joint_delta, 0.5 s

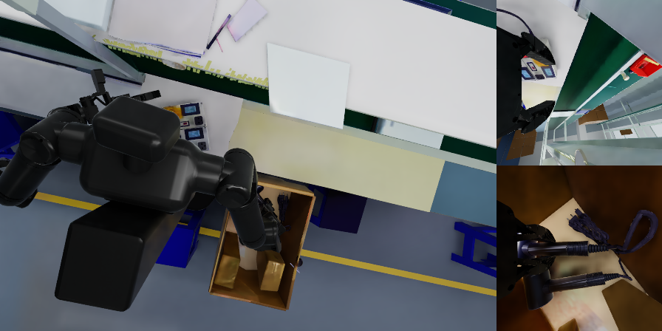R joints 46 -24 1 -51 -146 9 -7, -198 -453 -100, 4 -5 -100, -81 58 -6, 34. L joints 57 33 13 -136 87 38 4, 196 131 233, 50 -65 -57, 13 -59 79, 90. Camera 103 -179 1401, -8 -10 -99, 24 -97 8

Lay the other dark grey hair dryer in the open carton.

R493500502513499505503466 L500500500500500500500501
